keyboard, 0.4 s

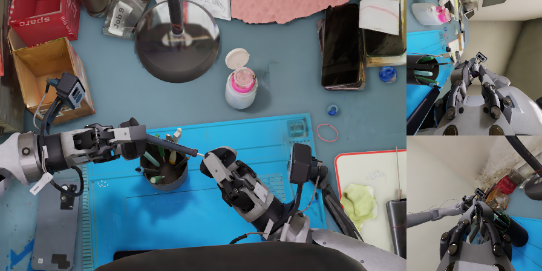R 11 804 153, -70 -30 65, 19 80 57, 3. L -98 799 187, 97 6 23, 5 -100 4, 15. Camera 1022, 0 97 23, 100 0 0

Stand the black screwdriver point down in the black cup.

R> d1 r1 w1 z16 L> s1 x15
